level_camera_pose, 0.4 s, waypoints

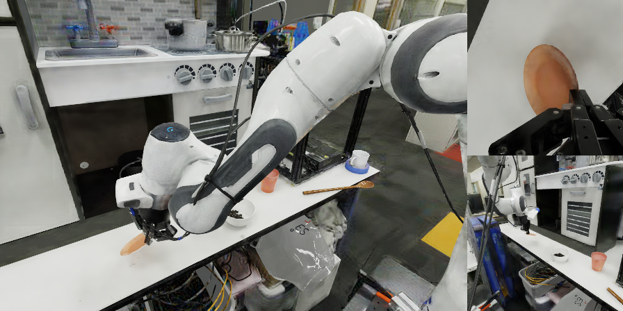R -198 520 484, -27 95 14, 87 30 -39, 3. Camera 626, 2 48 88, 100 -4 0
R451630371473595514587530461003

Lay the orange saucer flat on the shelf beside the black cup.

R437625399446574540559567456000
